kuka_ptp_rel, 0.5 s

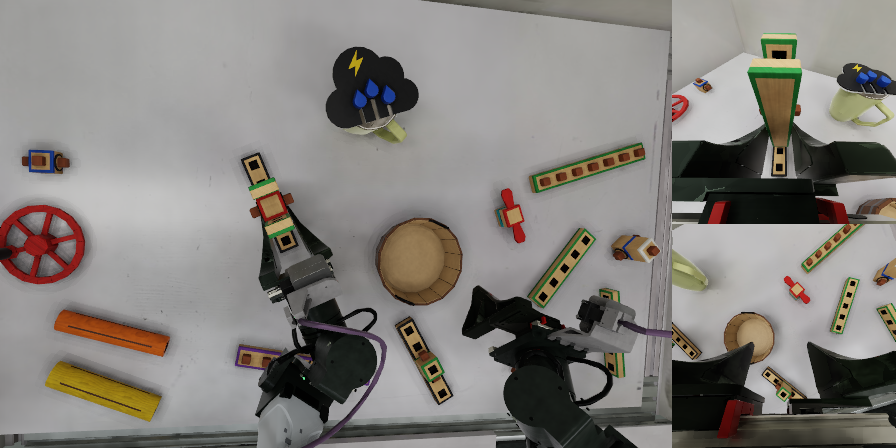R joints 43 87 69 -41 41 54, 319 -128 161, 72 -21 -66, -35 -93 -8, 87. L joints -36 106 41 57 -59 -9, 422 189 118, 91 42 -7, 42 -91 3, 31. Camera 449 208 702, -5 -17 -98, 4 -99 16

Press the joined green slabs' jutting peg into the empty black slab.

L: PTP_REL {A1 0.00, A2 0.30, A3 -0.12, A4 0.35, A5 0.00, A6 0.00}
L: GRIP(19.4)
